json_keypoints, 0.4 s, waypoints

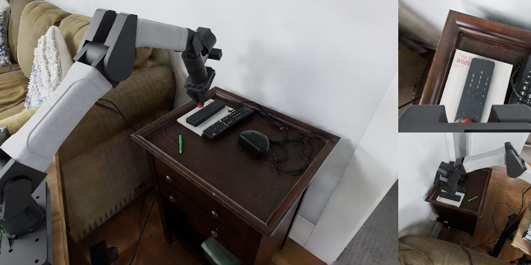R 503 276 68, 36 25 -90, 60 -80 1, 15. Camera 187 -368 526, 33 70 -64, 89 -45 -2
{"arm": {"points": [460.8, 245.3, 175.7, 493.1, 289.8, 67.6, 513.9, 261.8, 67.9]}}

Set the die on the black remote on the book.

{"arm": {"points": [472.8, 243.6, 161.5, 512.7, 284.7, 55.5, 524.8, 268.7, 55.8]}}
